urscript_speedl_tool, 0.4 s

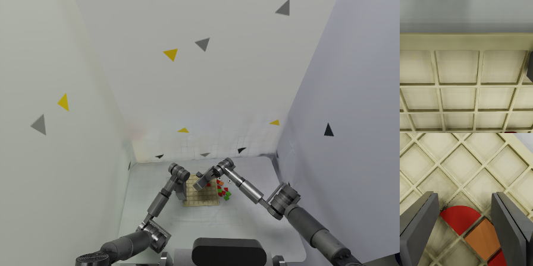R -17 1223 633, -32 90 29, 66 -1 75, 33. L -106 1244 570, 14 99 1, -6 0 100, 80. Camera 1262, -1 76 65, 100 1 0

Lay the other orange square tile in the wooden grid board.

speedl(in_tool([-0.003, -0.007, -0.005, -0.01, -0.01, 0.04]), a=5) # right
rq_move(151) # right
speedl(in_tool([0.000, 0.000, 0.000, 0.00, 0.00, 0.00]), a=5) # left
rq_move(0) # left
